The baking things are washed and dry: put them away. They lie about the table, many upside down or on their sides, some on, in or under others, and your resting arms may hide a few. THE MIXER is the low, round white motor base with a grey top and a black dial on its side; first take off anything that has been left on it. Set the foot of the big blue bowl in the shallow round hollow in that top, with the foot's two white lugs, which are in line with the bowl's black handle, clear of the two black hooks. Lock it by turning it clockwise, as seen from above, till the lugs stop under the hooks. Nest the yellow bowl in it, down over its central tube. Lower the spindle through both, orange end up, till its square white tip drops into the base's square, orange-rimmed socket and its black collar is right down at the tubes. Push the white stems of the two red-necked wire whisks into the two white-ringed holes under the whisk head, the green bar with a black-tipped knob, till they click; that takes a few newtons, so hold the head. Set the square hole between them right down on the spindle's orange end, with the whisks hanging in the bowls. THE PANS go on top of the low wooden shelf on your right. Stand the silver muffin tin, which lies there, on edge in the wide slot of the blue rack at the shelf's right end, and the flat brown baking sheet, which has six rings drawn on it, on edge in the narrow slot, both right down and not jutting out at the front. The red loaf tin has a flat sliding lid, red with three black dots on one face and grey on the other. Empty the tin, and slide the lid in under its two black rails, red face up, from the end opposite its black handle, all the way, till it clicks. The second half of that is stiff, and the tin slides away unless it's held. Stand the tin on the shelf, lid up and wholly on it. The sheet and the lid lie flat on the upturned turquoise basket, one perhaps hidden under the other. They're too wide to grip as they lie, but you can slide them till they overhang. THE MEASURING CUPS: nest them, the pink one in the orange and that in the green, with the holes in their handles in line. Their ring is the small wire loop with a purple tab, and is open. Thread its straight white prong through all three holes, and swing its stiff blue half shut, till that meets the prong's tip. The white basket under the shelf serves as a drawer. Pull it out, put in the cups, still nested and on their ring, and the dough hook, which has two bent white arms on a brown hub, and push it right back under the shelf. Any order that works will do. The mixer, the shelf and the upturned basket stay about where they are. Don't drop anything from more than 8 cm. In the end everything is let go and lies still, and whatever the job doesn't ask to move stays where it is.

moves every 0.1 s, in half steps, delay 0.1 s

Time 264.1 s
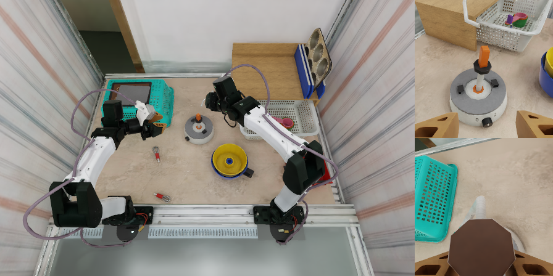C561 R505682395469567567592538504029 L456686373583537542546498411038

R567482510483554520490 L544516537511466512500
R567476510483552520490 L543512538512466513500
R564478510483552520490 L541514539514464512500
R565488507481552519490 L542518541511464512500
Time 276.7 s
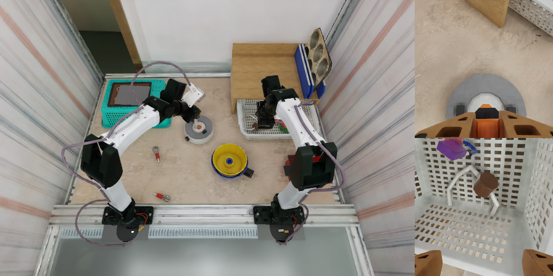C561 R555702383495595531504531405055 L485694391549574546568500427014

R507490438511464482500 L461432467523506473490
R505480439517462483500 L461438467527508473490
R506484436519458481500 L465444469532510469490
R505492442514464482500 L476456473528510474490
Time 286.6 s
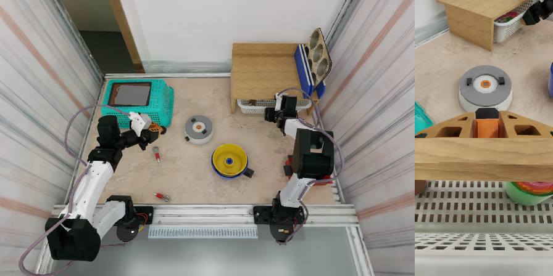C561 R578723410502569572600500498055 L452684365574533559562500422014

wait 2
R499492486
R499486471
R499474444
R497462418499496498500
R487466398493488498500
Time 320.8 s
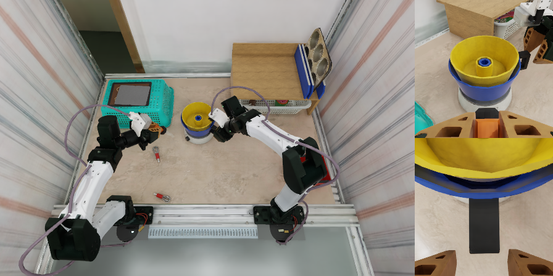C561 R511715375464589528561500580034 L452684365574533559562500422014

R506508491
hold
hold
R498496504
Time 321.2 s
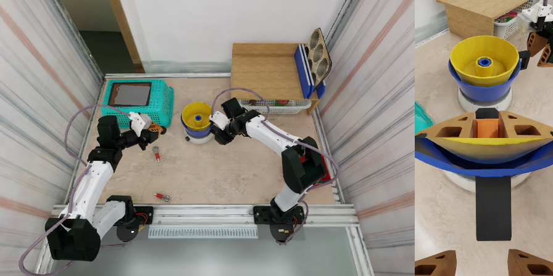C561 R512716373465590526561501580034 L452684365574533559562500422014

R498496504
R498496504
R501496504
R501496504
R501496504
R500496503
R500496503
R498496504
R500496503
R500496503
R501496504
R497498512503496500500
R493500518503492500500
R485500523501494502500
R480500530
R474496532
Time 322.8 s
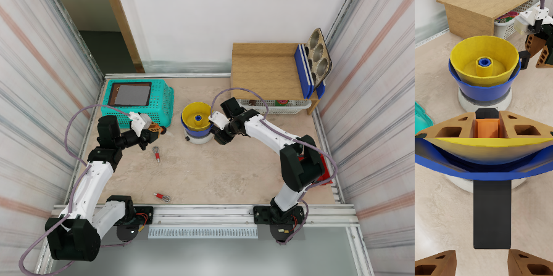C561 R511717374466591525559500581034 L452684365574533559562500422014

R472494530502502503500
R471494528502506503500
R473494527502512503500
R476494518502518503491
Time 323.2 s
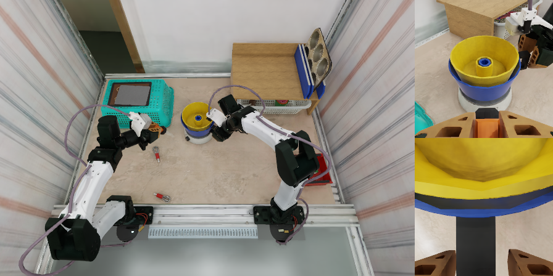C561 R509718378466591525560500580034 L452684365574533559562500422014

R477494509504524502491
R478492504505526504494
R478492501505528504500
R482492499505530504500
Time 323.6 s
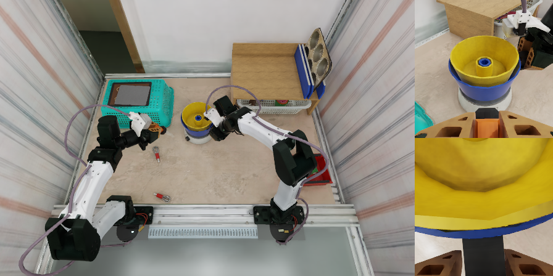C561 R506718378470591528568500573025 L452684365574533559562500422014

R484494495505530504500
R485492493505530504500
R485490493505530504500
R485486493506522505500
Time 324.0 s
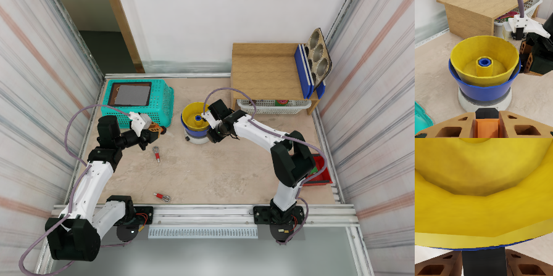C561 R505719376474591531576500566025 L452684365574533559562500422014

R484486495506514505500
R482484493506508505500
R481484491506504505500
R482484493505504506500
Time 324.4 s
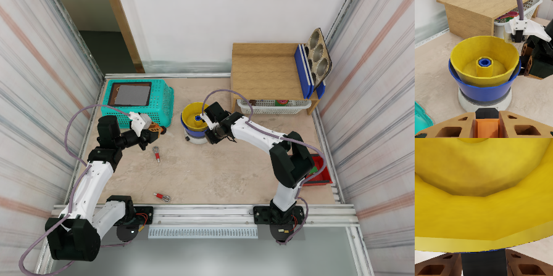C561 R503719375477591533580498560025 L452684365574533559562500422014

R484484495506502508500
R484484495504500509500
R484484495504500509500
R484484495504498509500
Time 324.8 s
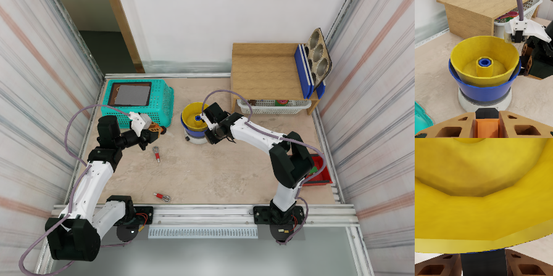C561 R504719375478591534581497559025 L452684365574533559562500422014

R484484495504498509500
R485484493503498508500
R485484493502498506500
R488486497502498506500
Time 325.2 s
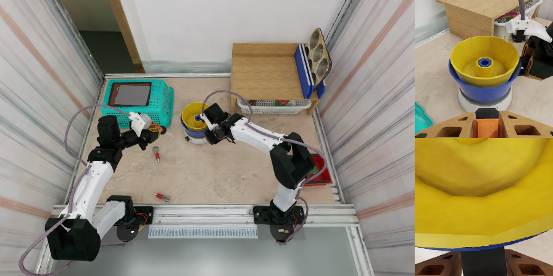C561 R503719375477591535581498559025 L452684365574533559562500422014

R490488500
R494492502
R494494502
R494494502
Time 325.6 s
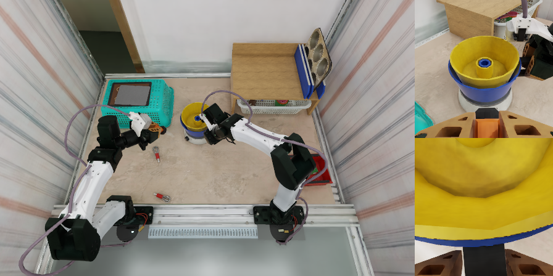C561 R502718374476590535581498559025 L452684365574533559562500422014

R494494502
R494494502
R494496502
R497496502
R497496502
R497496502
R497498502
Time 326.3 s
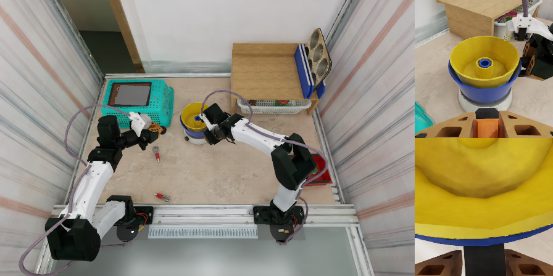C561 R502718374475590535581499559025 L452684365574533559562500422014

R498498504
R498498504
R498498504
R498498504
R498498504
R506492498503496500512
R514486492503492500512
R533476474502494499507
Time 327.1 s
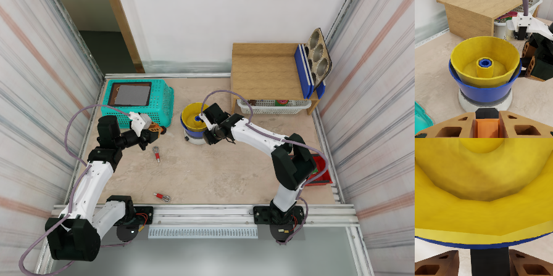C561 R501716374472589536580501560033 L452684365574533559562500422014

R559480455499496491500
R577492443491506487500 L519480513493500510490
R590504439485516486500 L537462527486498518490
R587524446481518481500 L538456532487498519490
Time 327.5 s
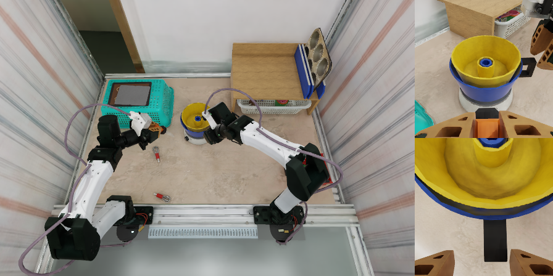C561 R502706370464584540578503562037 L453683366573535558562499422014

R598544451475530479500 L536456533483494525490
R607554456470540480500 L530470535476490528490
R603556462470540480500 L525480531476490528490
R606552462471544481500 L530480528476492528490
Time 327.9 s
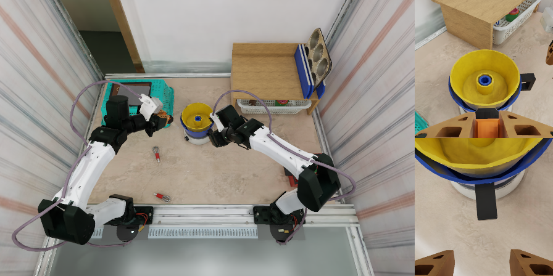C561 R509704365466585540583507555037 L461673372571545555561501421014

R606550462471548481500 L530482528474490529490
R600552464473544480500 L528484524476492525490
R606552462470548480500 L532488531478490524490
R611552458470550480500 L534494532478490524490
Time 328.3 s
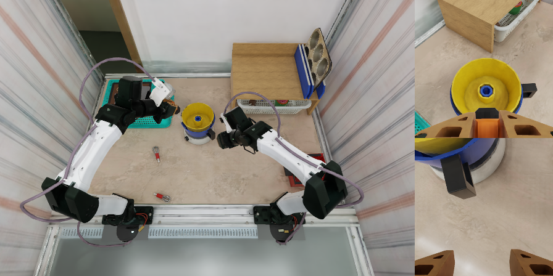C561 R517705362470587539591514538037 L469666378564558551562502421014

R603550462472546478500 L531498529480492520490
R608548458472548478500 L536504533485492516490
R614550456470552480500 L540510535485492513490
R605550458472544478500 L534510530488494511490
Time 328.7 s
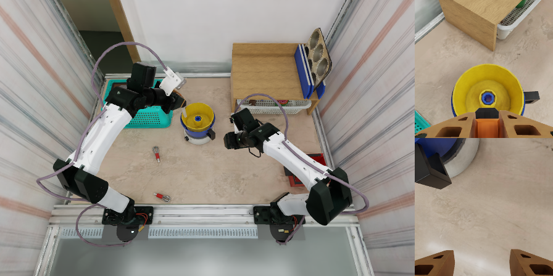C561 R525705360474588538596519522037 L475664384560564548562501422014

R607550454469546478500 L542514536491494509490
R609548452467550479500 L544518540493494508490
R600550454469542478500 L539510533496494505490
R605548448467546479500 L533524528496494505490
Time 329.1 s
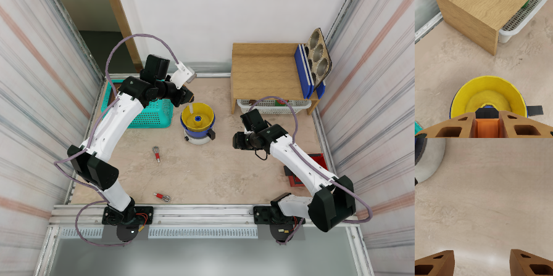C561 R534706359479590538598522502037 L483665390558567547563501422014

R609548442466548480500 L525536524498494504490
R621550439463556483500 L518542521
R622550433461560484500 L517550520
R618550428458558486500 L512560516
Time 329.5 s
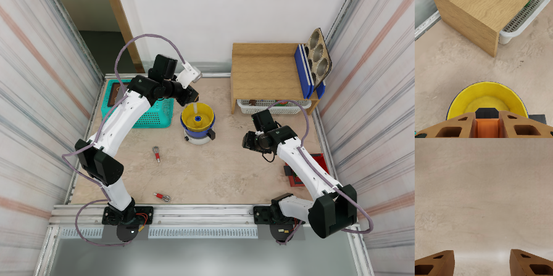C561 R544707357485592536595523480037 L486669393556568546563500422014

R615548423456558487500 L508558511
R611548421456558490500 L508532511
R605546416454556491500 L507508510506498498490
R601546414454554494500 L509488509508498497490
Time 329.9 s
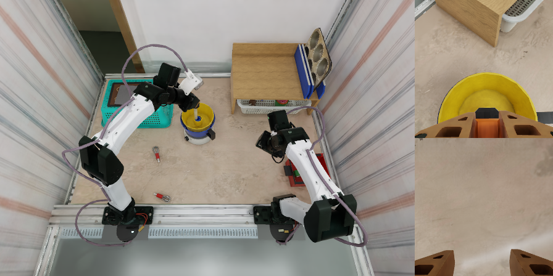C561 R558708354493594532585523453037 L486679393555571544564499423014

R597544412452554495500 L506490505508498497490
R593544410453554497500 L505492504506498498490
R589542408453554500500 L505492504
R584542409452552503500 L503494500
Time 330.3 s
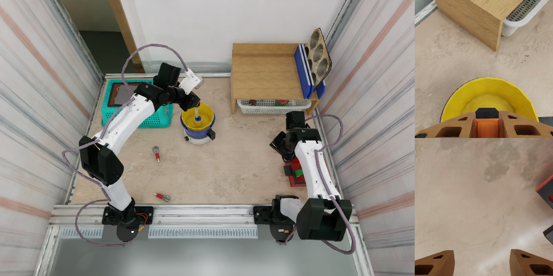C561 R572709351499596528568521430037 L487678394555569546564500423014

R580542407451552504500
R570540409450548507500
R557536416452542508500 L497496500
R540530423456534507500 L499494498
